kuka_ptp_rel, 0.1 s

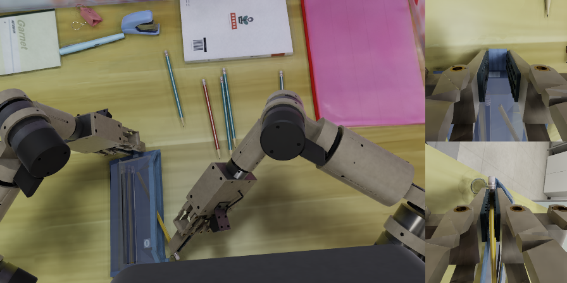R joints 157 -120 39 49 74 -85 42, 213 78 76, -49 57 -66, -15 69 71, 4. L joints 31 100 -52 -80 -36 100 -53, 408 155 43, 10 -40 -91, 0 -92 40, 17. Camera 99 27 901, 34 -3 -94, -8 -100 0

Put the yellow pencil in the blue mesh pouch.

R: PTP_REL {A1 0.29, A2 -0.05, A3 0.10, A4 -0.78, A5 -0.18, A6 0.72, A7 -0.08}
R: GRIP(0.0)
L: GRIP(0.0)
